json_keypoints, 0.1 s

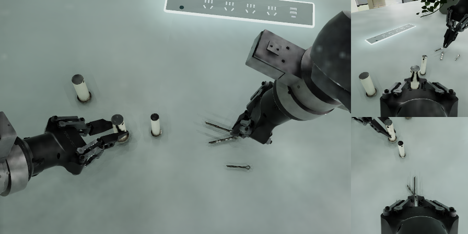R 615 -125 41, 8 33 -94, 97 -24 0, 7. L 593 62 39, 58 -60 -55, -72 -69 1, 19. Camera 319 -67 706, 42 6 -91, 13 -99 0
{"right": {"points": [604.7, -164.6, 153.7, 601.4, -121.3, 41.0, 627.8, -127.9, 41.0]}, "left": {"points": [523.6, 134.3, 105.3, 578.3, 48.0, 39.4, 606.8, 75.4, 39.0]}}

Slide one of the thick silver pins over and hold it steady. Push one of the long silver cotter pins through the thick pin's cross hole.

{"right": {"points": [582.4, -147.4, 162.1, 581.8, -104.9, 49.5, 601.4, -108.9, 49.6]}, "left": {"points": [505.5, 142.3, 109.9, 572.6, 66.7, 44.4, 586.2, 81.4, 44.4]}}
